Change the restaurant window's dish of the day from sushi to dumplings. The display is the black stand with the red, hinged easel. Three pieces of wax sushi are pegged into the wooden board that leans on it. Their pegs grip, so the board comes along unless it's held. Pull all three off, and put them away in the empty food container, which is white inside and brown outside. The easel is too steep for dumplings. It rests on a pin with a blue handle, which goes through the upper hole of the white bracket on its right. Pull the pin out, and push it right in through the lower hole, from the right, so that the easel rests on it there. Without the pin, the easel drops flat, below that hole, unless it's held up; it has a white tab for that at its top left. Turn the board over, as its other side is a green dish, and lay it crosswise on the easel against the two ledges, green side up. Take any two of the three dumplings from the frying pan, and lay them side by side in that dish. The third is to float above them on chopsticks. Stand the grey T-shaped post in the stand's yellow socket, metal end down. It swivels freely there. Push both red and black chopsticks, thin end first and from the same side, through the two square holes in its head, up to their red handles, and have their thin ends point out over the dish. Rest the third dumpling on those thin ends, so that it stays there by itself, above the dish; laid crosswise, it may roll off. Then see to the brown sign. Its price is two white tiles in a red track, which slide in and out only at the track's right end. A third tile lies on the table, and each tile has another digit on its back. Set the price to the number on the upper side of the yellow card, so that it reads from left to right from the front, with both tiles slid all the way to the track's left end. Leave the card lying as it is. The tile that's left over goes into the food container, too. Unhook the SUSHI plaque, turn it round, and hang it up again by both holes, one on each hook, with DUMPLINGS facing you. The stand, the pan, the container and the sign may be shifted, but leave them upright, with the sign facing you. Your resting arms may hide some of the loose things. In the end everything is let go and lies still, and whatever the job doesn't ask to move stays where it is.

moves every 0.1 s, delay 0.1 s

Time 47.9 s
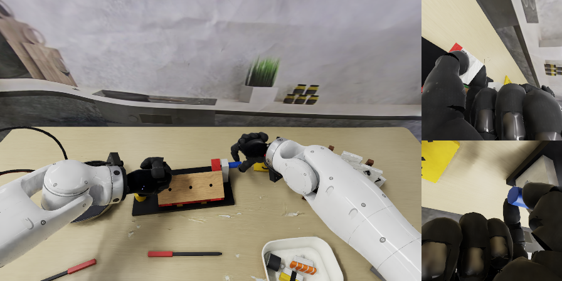C546 R515632358451586487513492401014e575579252 L460623348490559580599500512010e391568243

R510500501
R520500502
R528501503
R527500504
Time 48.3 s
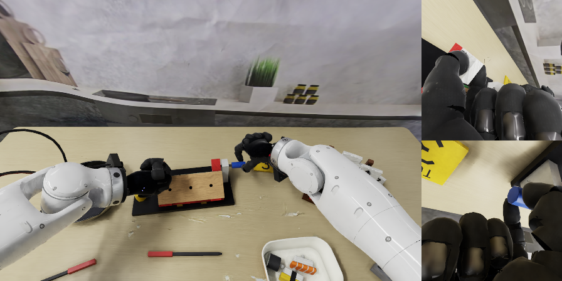C546 R520632358451586486514492401014e577578252 L460623348490558581599500512010e391568243

R526500505
R528500507
R517506508
R507510508
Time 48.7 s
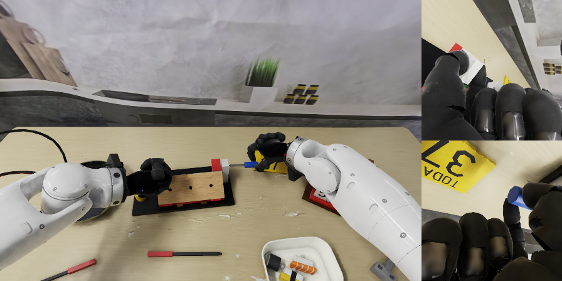C546 R530634360451586486513492401014e578577253 L460623348490558581599500513010e391568243

R501512506
R501507504
R501504504
R500504504
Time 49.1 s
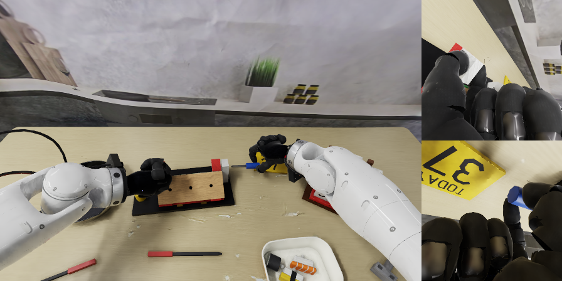C546 R530638361451586486513491401014e576576255 L460623348490558581599500513010e391568243

R500505503
R500506503
R500506504
R500505504
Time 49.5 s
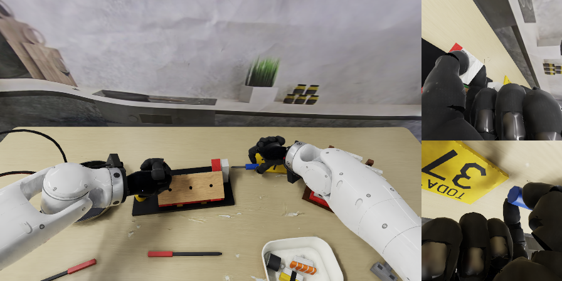C546 R530641362451586486513491401014e574576257 L460623348490558581599500513010e391568243

R501502503
hold
R500498501
R500498501
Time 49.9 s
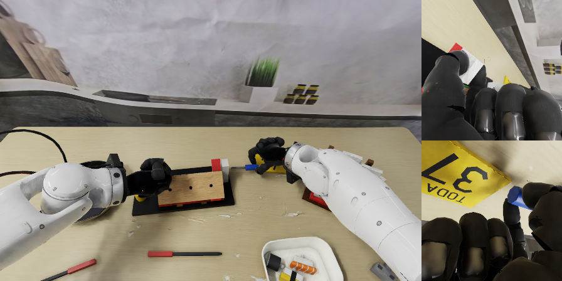C546 R530642363451586486513492401014e572575258 L460623348490558581599500513010e391568243

R500498501
R500498501
R500498501
R500498501
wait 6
R497499500501497498490
R494498500502494496490
R494499500502495497490
R494500499501497498490
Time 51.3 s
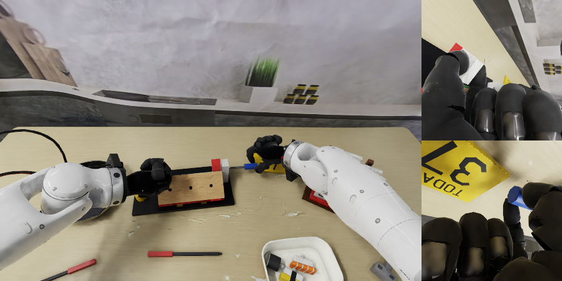C546 R528640363455588486518494402014e572575259 L460623348490558581599500513010e391568243

R495502498
R494501499
R494501499
R493501498
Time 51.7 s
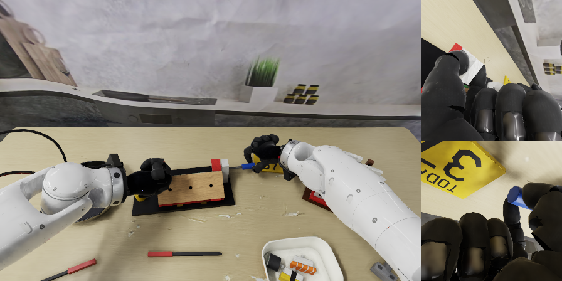C546 R526640363456589486519494402014e572575259 L460623348490558581599500513010e391568243

R492502498
R490502497
R490501497
R491501498
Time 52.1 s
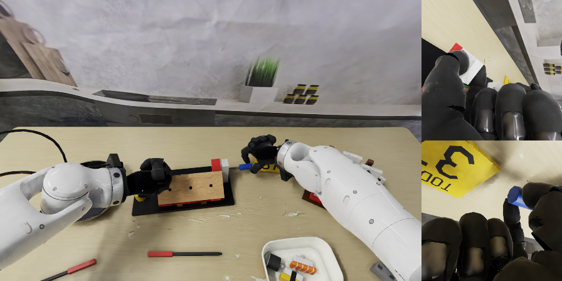C546 R524641363457589486519494402014e571575259 L460623348489558581599500513010e391568243

R491501498
R492501498
R492501498
R491501498
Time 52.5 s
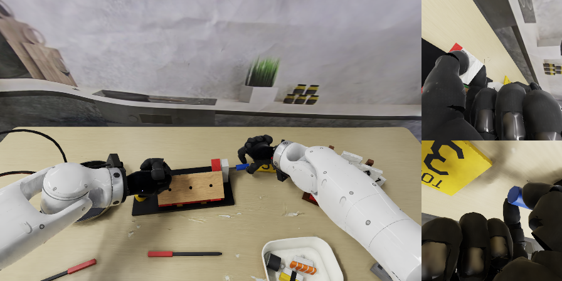C546 R522641362457589486519494402014e570576259 L460623348489558581599500513010e391568243

R492501498
R492501498
R491501498
R492501498
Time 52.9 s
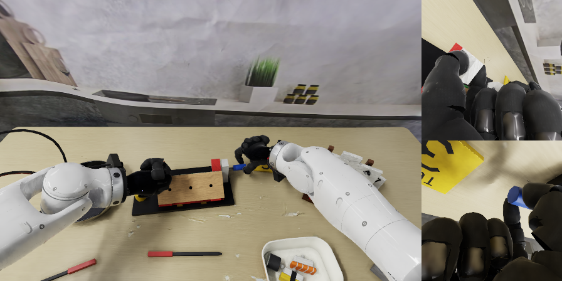C546 R519641362456589486519494402014e569576259 L460623348489558581599500513010e391568243

R492501498
R491501498
R491501498
R492501498
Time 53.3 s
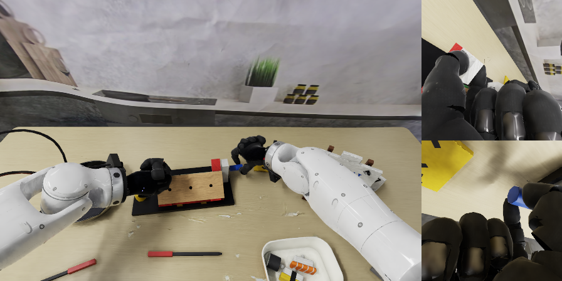C546 R516641362456589486519494402014e568577259 L460623348489558581599500513010e391568243

R492501498
R492501498
R495501498
R497501498
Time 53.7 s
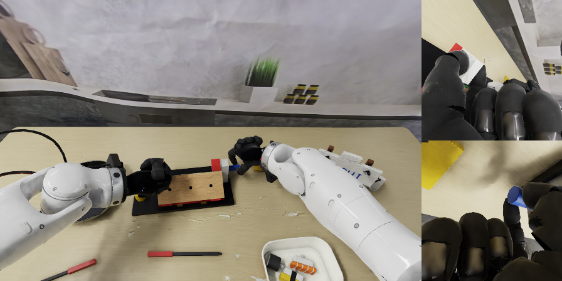C546 R514641361457589486519494402014e568577259 L460623348489558581599500513010e391568243

R497501498
R497501498
R497501498
R497501498
R498501499
R498501499
R498501499499500500528 L500504505494500499494
R498501499499500500528 L499508509488500498494
R502490500500500501516 L499510510486500498494
